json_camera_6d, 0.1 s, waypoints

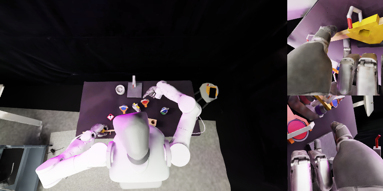R 11 12 1212, -72 65 23, -20 13 -97, 43, tips -45 -71 196, -42 -127 200, -24 -81 96, -2 -80 90, 17 -88 80. L -344 334 1209, 39 43 81, -7 -87 49, 23, tips -42 80 186, -41 118 192, -24 86 93, -4 87 86, 15 92 76. Camera 1267, 2 -36 -93
{"right": {"position": [0.011, 0.012, 1.212], "rotation": [0.666, 0.746, -0.036, -0.198, 0.130, -0.972], "gripper": 0.043, "thumb": [-0.045, -0.071, 0.196], "index": [-0.042, -0.127, 0.200], "middle": [-0.024, -0.081, 0.096], "ring": [-0.002, -0.080, 0.090], "little": [0.017, -0.088, 0.080]}, "left": {"position": [-0.344, 0.334, 1.209], "rotation": [-0.919, 0.249, 0.307, -0.070, -0.866, 0.494], "gripper": 0.023, "thumb": [-0.042, 0.080, 0.186], "index": [-0.041, 0.118, 0.192], "middle": [-0.024, 0.086, 0.093], "ring": [-0.004, 0.087, 0.086], "little": [0.015, 0.092, 0.076]}}

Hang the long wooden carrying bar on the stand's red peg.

{"right": {"position": [0.010, 0.011, 1.212], "rotation": [0.665, 0.746, -0.035, -0.198, 0.130, -0.971], "gripper": 0.045, "thumb": [-0.045, -0.071, 0.196], "index": [-0.042, -0.127, 0.200], "middle": [-0.024, -0.081, 0.096], "ring": [-0.002, -0.080, 0.090], "little": [0.017, -0.088, 0.080]}, "left": {"position": [-0.344, 0.334, 1.209], "rotation": [-0.916, 0.256, 0.309, -0.076, -0.866, 0.493], "gripper": 0.000, "thumb": [-0.039, 0.085, 0.184], "index": [-0.038, 0.110, 0.189], "middle": [-0.024, 0.086, 0.093], "ring": [-0.004, 0.087, 0.086], "little": [0.015, 0.092, 0.076]}}
